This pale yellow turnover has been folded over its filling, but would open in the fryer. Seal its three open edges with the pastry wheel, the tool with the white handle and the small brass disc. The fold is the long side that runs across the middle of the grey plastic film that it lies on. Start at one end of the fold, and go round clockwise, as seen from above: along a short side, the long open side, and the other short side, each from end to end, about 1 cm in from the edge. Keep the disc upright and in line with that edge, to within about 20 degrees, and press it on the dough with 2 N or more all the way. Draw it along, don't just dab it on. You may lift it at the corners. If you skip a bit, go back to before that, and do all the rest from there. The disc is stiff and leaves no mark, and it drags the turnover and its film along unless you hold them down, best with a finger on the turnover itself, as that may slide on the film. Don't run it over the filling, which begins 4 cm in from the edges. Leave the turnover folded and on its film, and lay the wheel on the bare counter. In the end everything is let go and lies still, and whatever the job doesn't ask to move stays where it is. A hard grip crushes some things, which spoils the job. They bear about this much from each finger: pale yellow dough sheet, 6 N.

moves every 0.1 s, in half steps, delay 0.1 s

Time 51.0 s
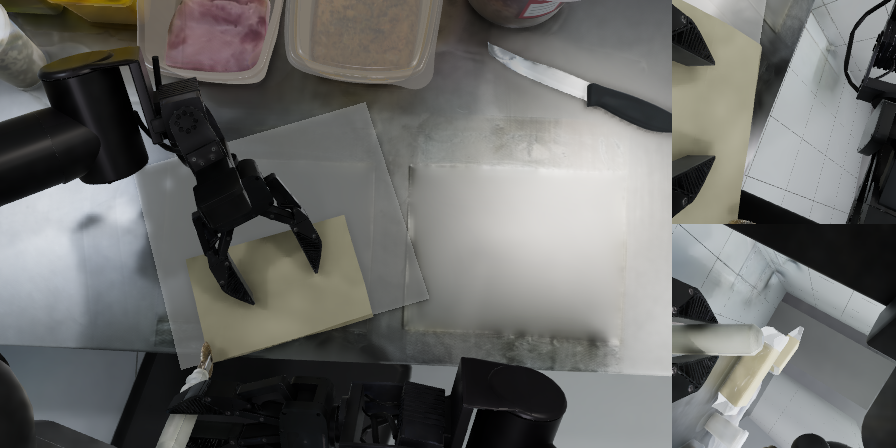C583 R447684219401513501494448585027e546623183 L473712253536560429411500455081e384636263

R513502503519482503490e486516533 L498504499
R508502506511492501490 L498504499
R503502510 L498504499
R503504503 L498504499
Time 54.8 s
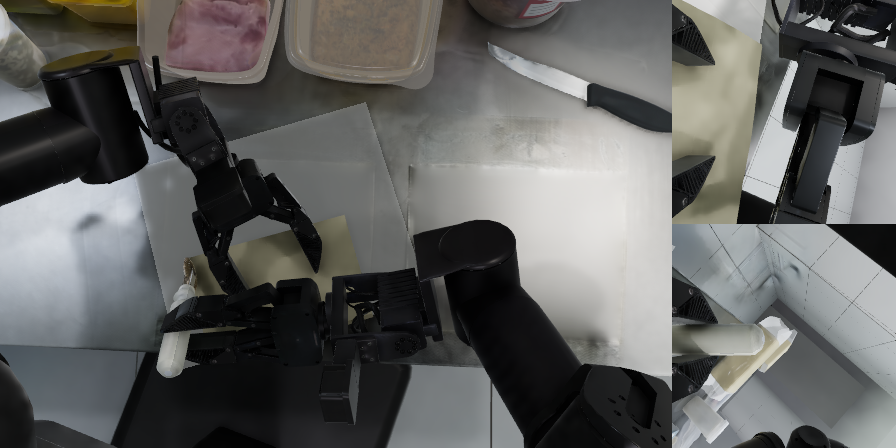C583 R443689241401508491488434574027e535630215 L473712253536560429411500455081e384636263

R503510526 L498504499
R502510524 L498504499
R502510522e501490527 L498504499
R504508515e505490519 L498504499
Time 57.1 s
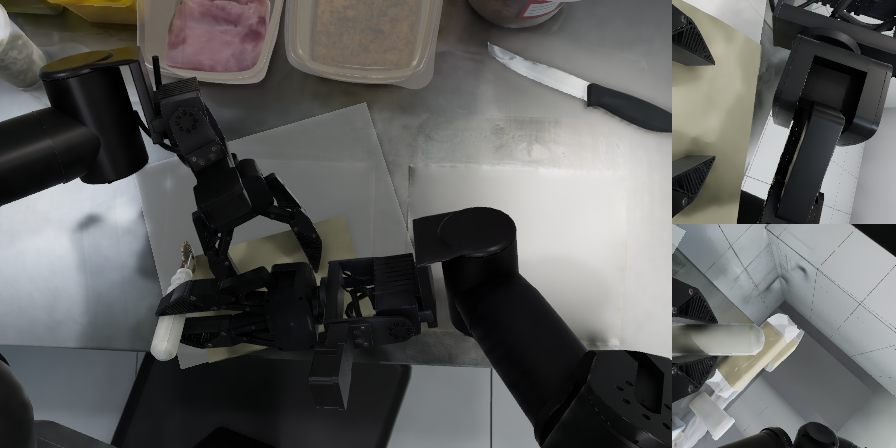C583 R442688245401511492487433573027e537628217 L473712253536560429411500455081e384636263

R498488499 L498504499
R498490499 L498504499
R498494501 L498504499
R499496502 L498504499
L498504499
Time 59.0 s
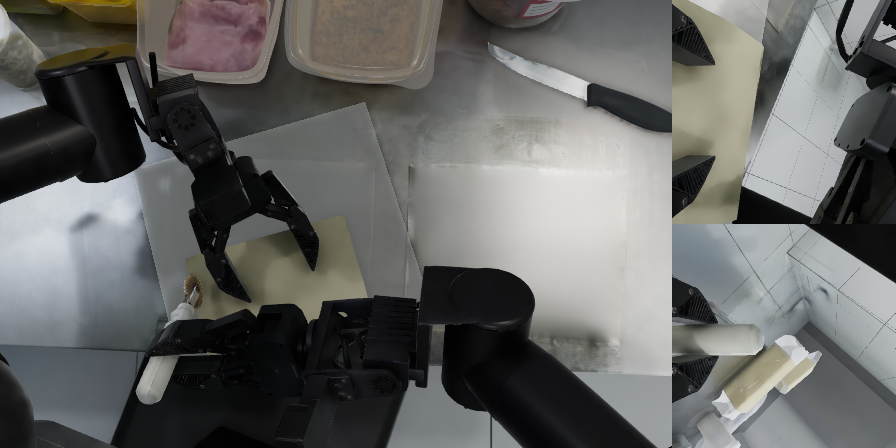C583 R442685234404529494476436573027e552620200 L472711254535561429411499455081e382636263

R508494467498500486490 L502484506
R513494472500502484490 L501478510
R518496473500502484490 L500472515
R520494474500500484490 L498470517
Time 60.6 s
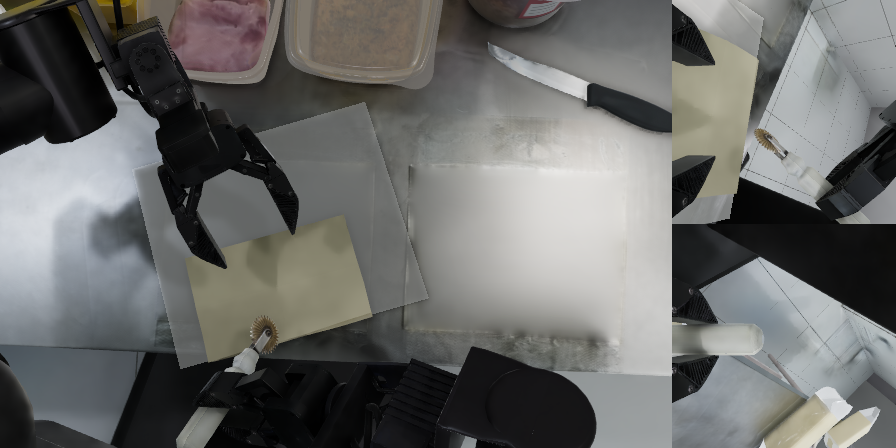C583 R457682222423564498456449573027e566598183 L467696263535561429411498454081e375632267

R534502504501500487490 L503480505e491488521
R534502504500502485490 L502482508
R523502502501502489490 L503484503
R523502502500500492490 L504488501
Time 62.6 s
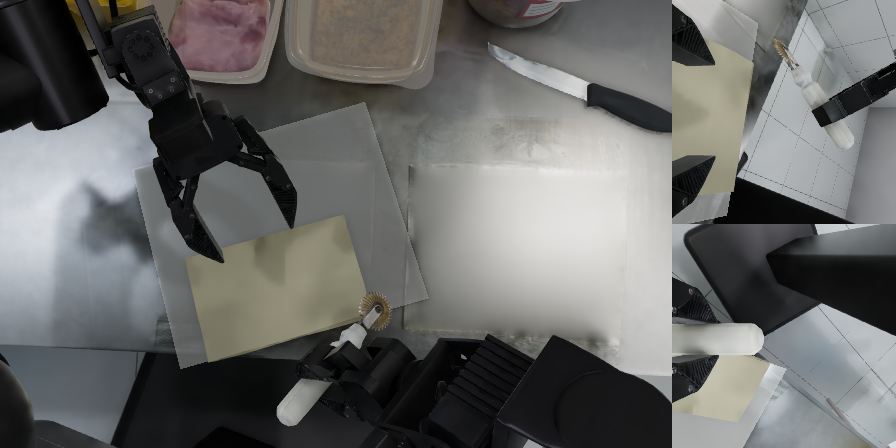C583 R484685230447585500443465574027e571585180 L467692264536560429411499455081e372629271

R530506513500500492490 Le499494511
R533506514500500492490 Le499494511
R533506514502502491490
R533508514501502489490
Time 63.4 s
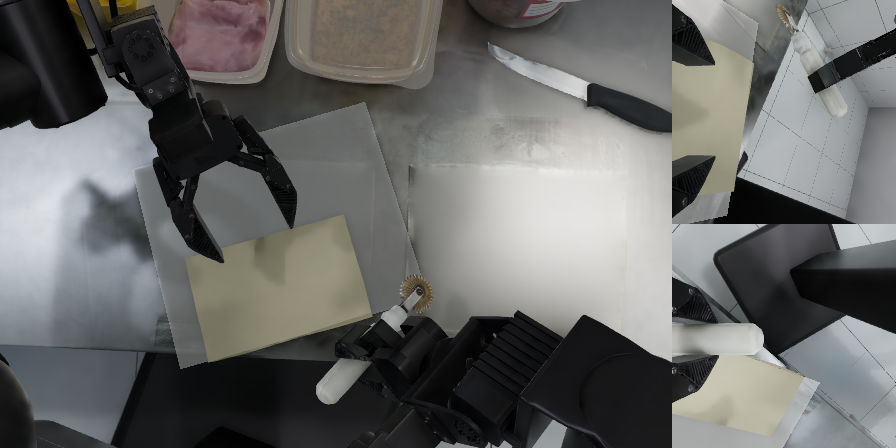C583 R495687235457590501440471575027e571584180 L467692264536560429411499455081e372629272

R529508515502500491490
R531508517502500491490
R529508515500500492490
R529508515500502492490e497508497
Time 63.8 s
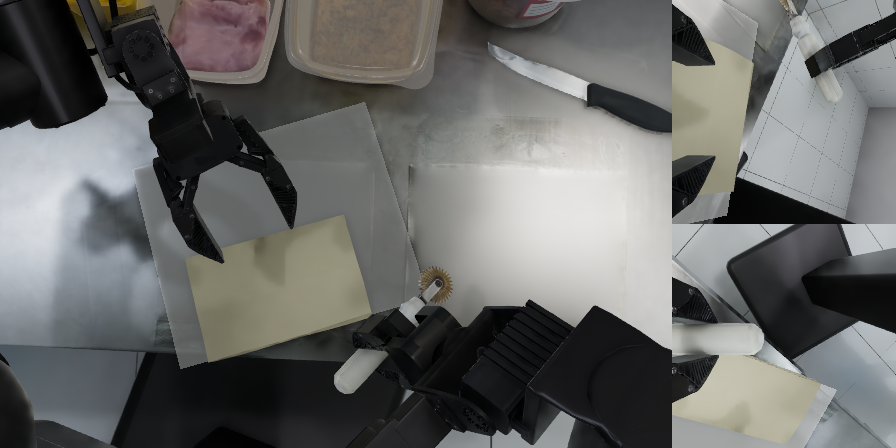C583 R500688237462592501439474575027e571584181 L467692264536560429411499455081e372629272

R527508518500502492490e497508497
R527510509500500492490
R523508509500500494490
R526508512500500494490
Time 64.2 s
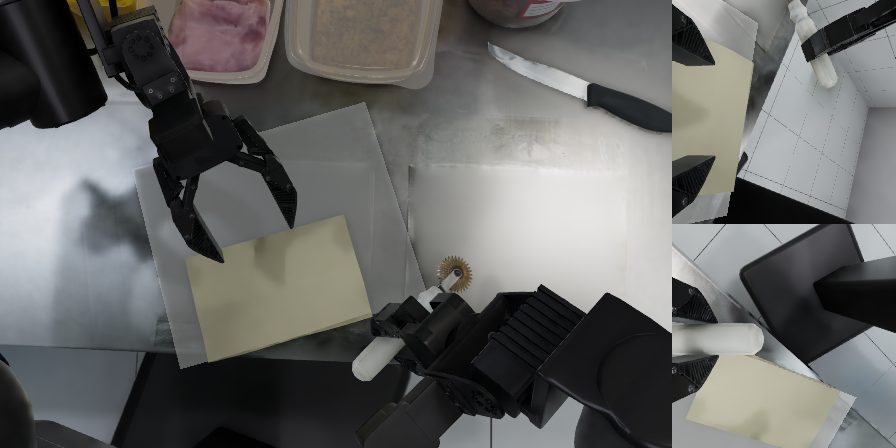C583 R505690240466594502438476575027e571585181 L467692264536560429411499455081e372629272

R527508516500500492490
R529510517500502492490
R527510518502502491490
R529510517502502491490
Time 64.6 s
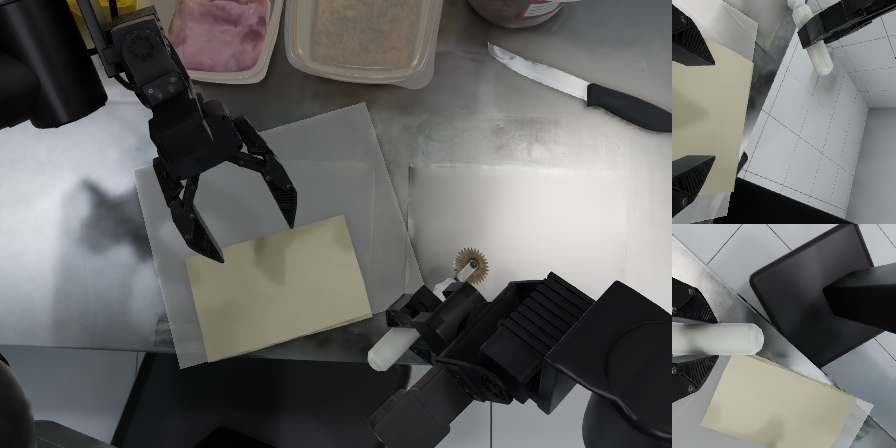C583 R510691243471596502438479575027e571586182 L467692264536560429411499455081e372629272

R527508518500500492490
R531510517500500492490
R525508516500500494490
R524508514500502492490
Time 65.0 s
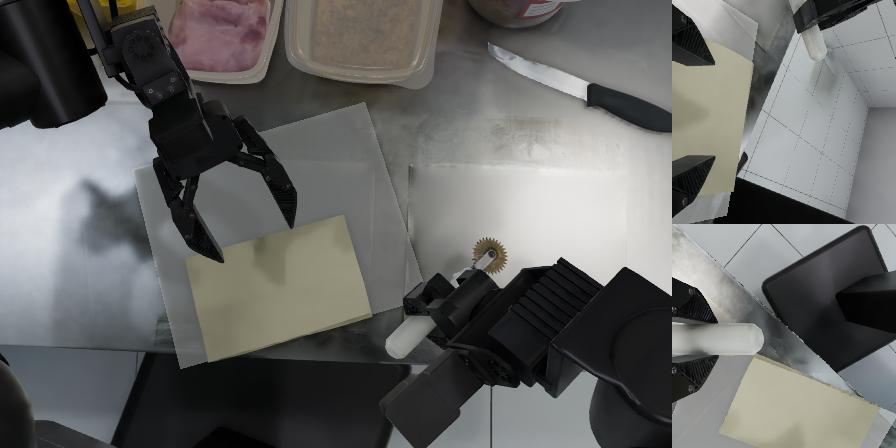C583 R514693246475597502437482576027e571587183 L467692264536560429411499455081e372629272

R525510516502502491490
R527512518502500491490
R529512517500500492490
R527510518500502492490
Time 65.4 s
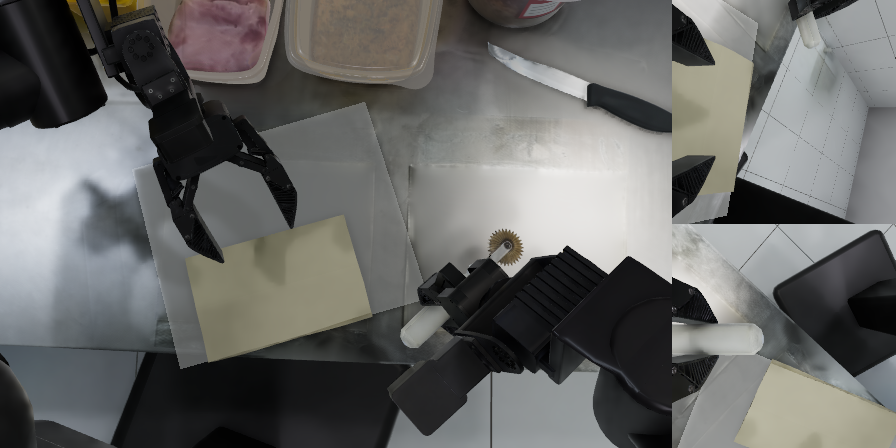C583 R519695248480598503436485576027e571589184 L467692264536560429411499455081e372629272

R527510518501502489490
R527512518501500489490
R524510514500500494490
R524510512500502494490
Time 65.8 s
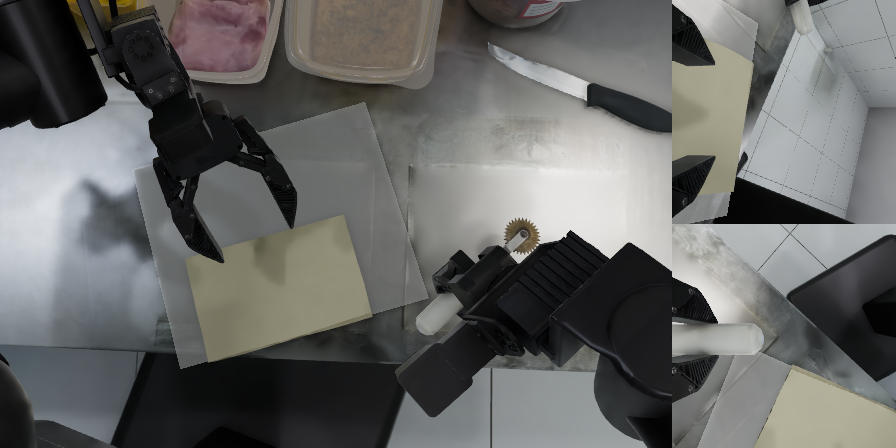C583 R524697252486599503436489576027e570591186 L467692264536560429411499455081e372629272

R524512514500502492490
R525514516499502490490
R527516516499500490490
R525516516500500492490
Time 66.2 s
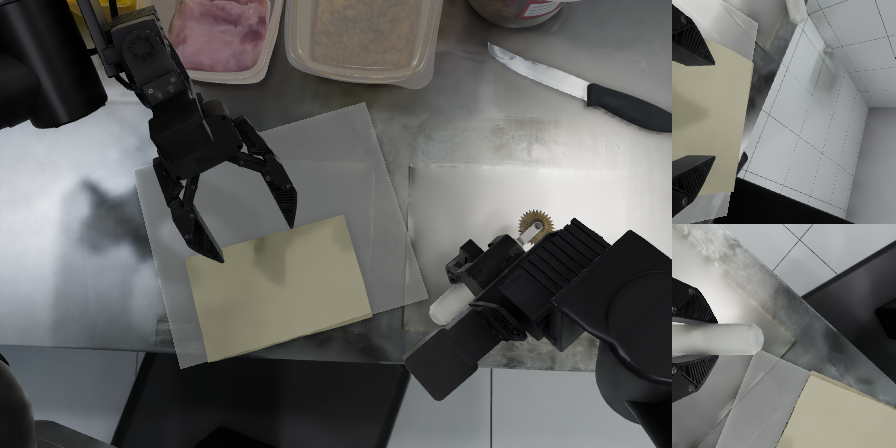C583 R528700255491600503436492576027e570593188 L467692264536560429411499455081e372629272

R524516514500502492490
R526514514499502490490
R521514511500500492490
R520514511500500494490
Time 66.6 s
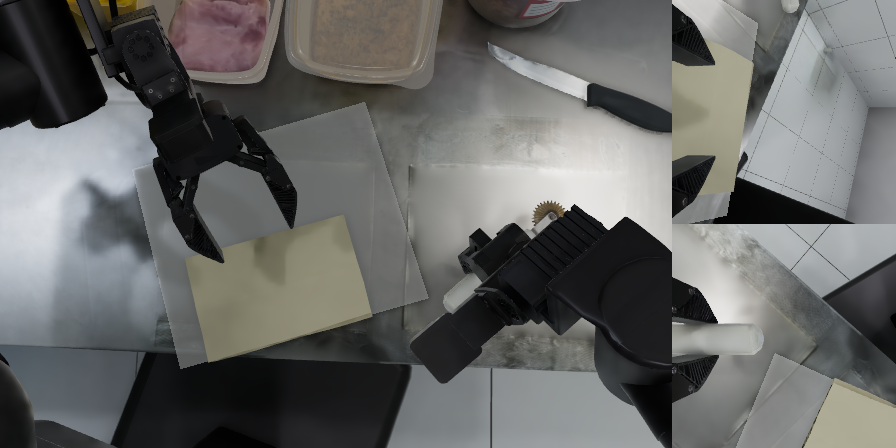C583 R533702258497600503436496577027e569595190 L467692264536560429411499455081e372629272

R521516509500500494490
R519516510e492518502
R517516508499502496490e492518502
R516516506499502496490
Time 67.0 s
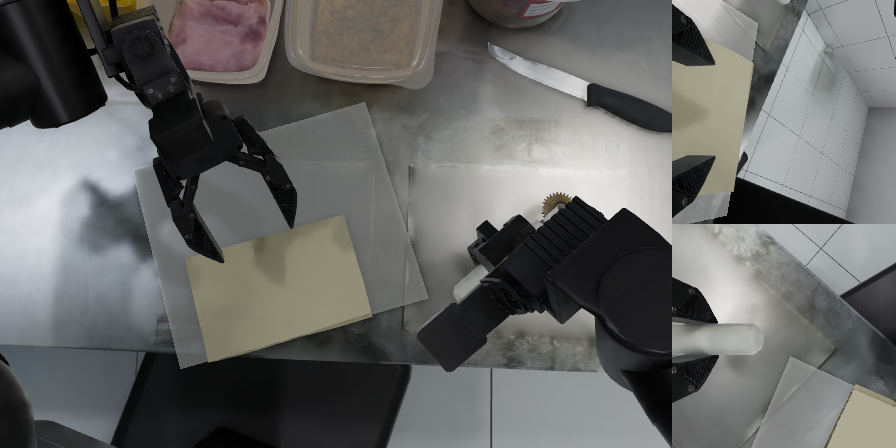C583 R536705260500600504436497577027e568598191 L467692264536560429411499455081e372629272

R516514504498500494490
R514512505
R512510505
R514508505501502496490
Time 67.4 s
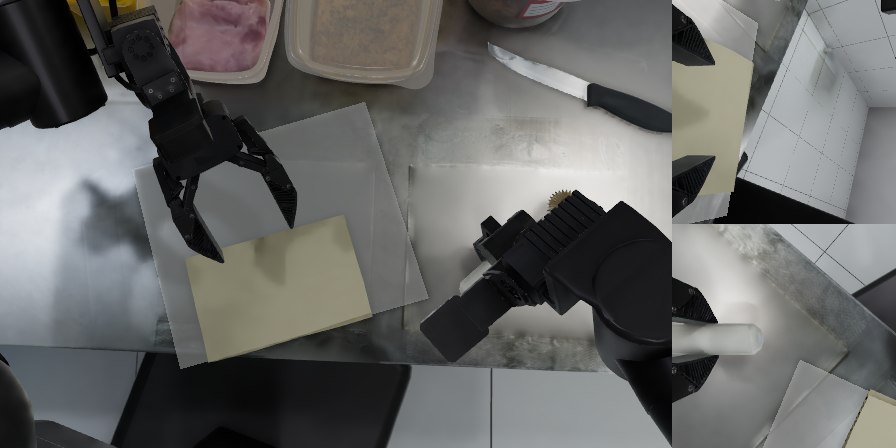C583 R538708261502600503436499577027e567600192 L467692264536560429411499455081e372629272

R512508505
R507508502
R508508500
R509508502
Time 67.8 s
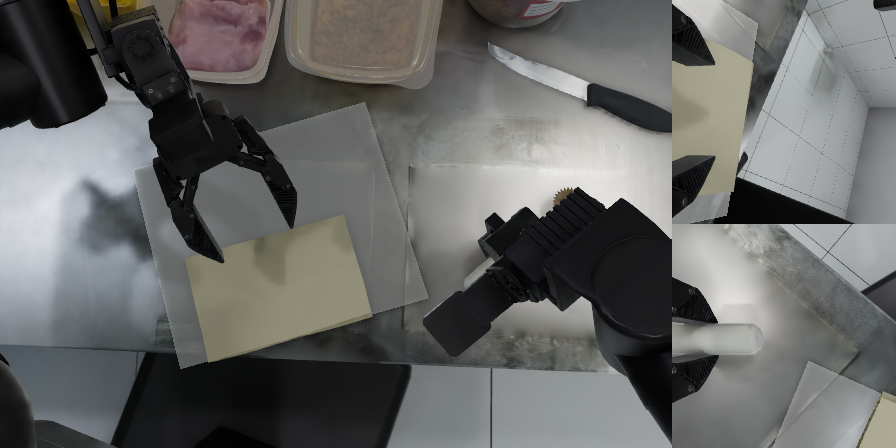C583 R540709262504600504437499577027e567601193 L467692264536560429411499455081e372629272

R509506504499500496490
R509506502
R507504502
R506506500
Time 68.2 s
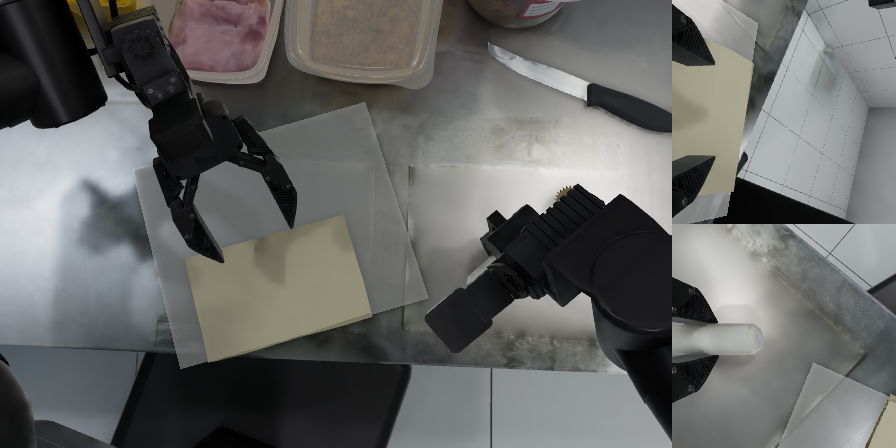C583 R541710263505600503437500577027e566601194 L467692264536560429411499455081e372629272

R502508499
R502510499
R501510498
R503510497
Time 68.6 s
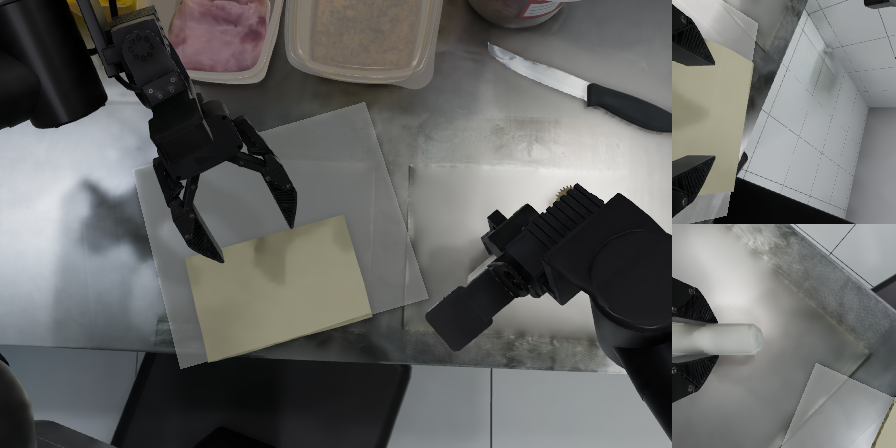C583 R541711263505600503437500577027e566602194 L467692264536560429411499455081e372629272

R503510497
R503510497
R501506496
R501504496
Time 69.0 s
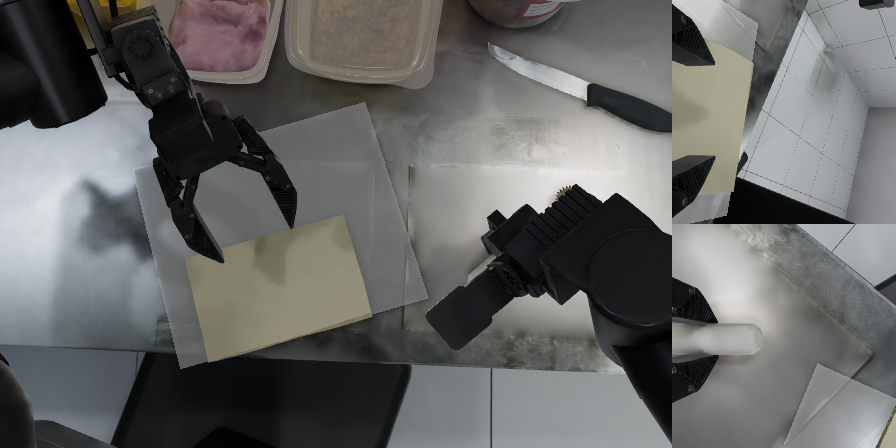C583 R541712263505600504437500577027e566603194 L467692264536560429411499455081e372629272

R501502496
R501502496
R501502496
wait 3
R502500499500500500529
R502500499500500500529
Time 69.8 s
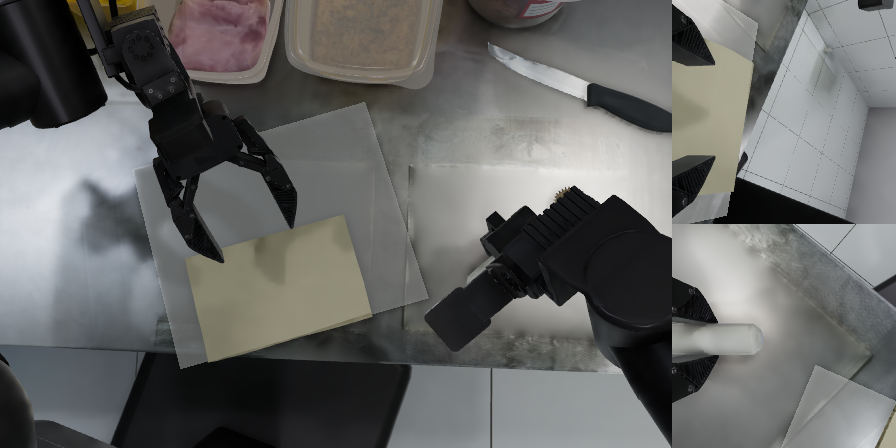C583 R541713263505600503437501577028e565603194 L467692264536560429411499455081e372629272

R502500499500500500525
R500500500500500500510
hold
hold
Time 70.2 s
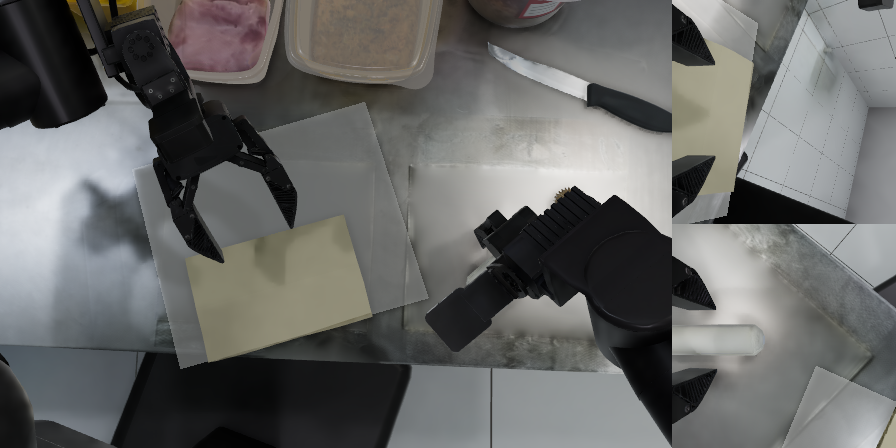C583 R541713263505600503437501577053e566602194 L467692264536560429411499455081e372629272

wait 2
R500476500
R500450500
R503416505
R504394507
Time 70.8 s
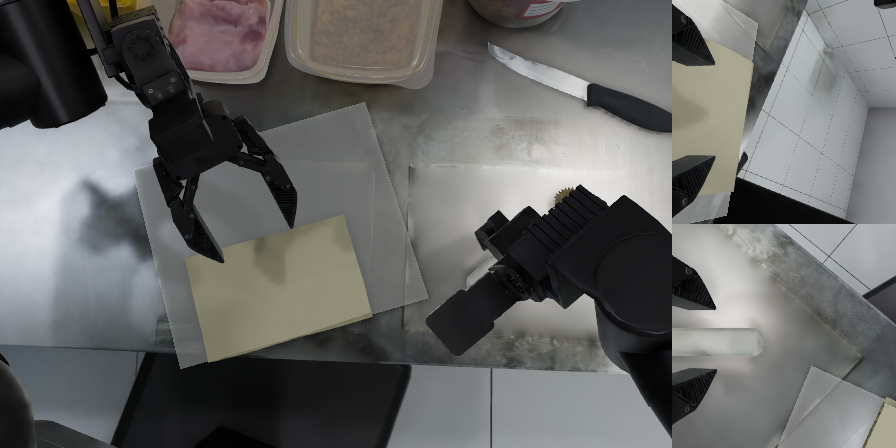C583 R541706262505600502437501577053e567600193 L467692264536560429411499455081e372629272

R504430509
R504474509
hold
hold
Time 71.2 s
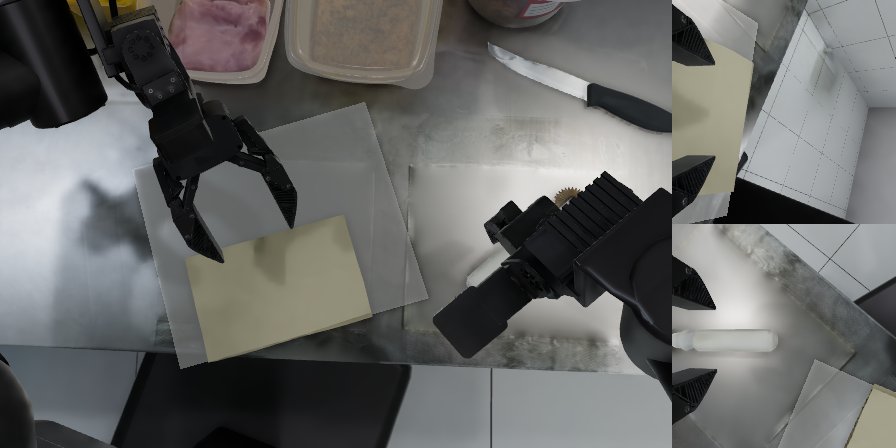C583 R541696263505600503437501577053e570594190 L467692264536560429411499455081e372629272

hold
hold
hold
hold
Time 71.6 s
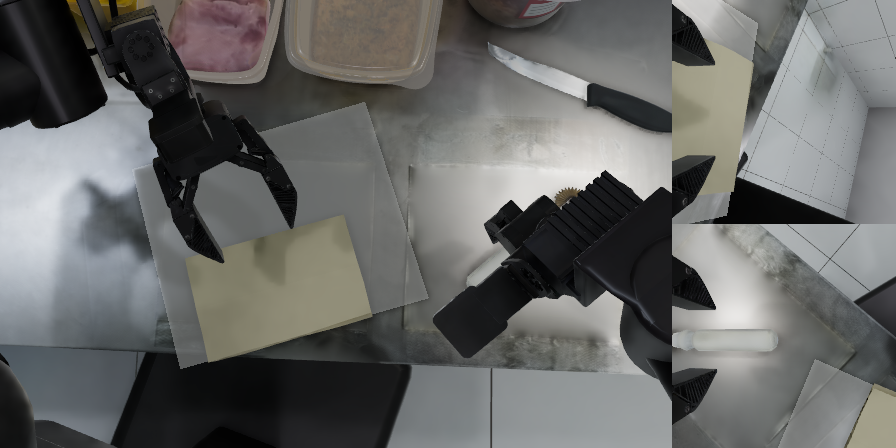C583 R541695263505600503437501577053e570594191 L467692264536560429411499455081e372629272

hold
hold
hold
hold
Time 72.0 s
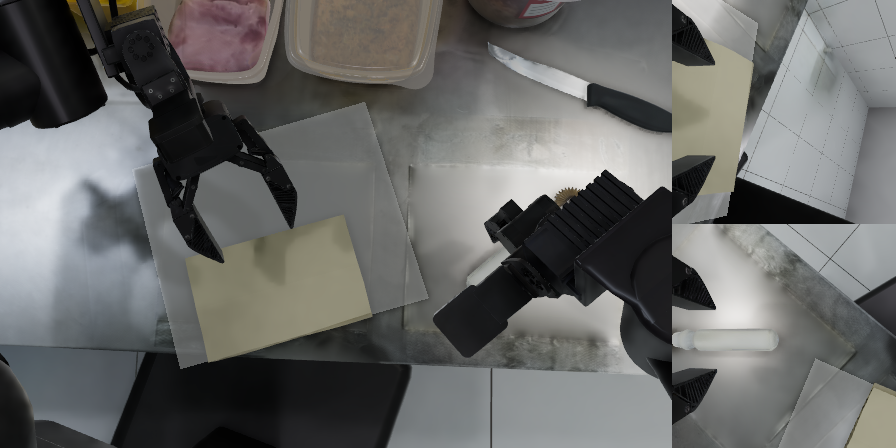C583 R541695263505600503437501577053e570594191 L467692264536560429411499455081e372629272

hold
hold
hold
hold
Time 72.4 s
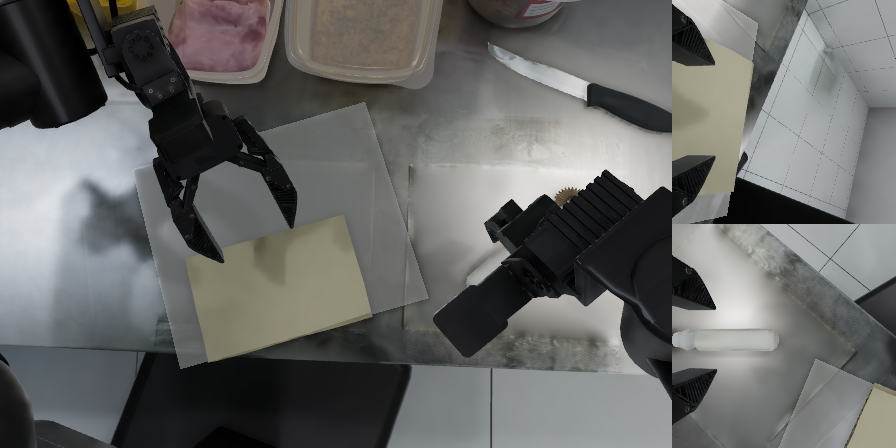C583 R541695263505600503437501577053e570594191 L467692264536560429411499455081e372629272

done
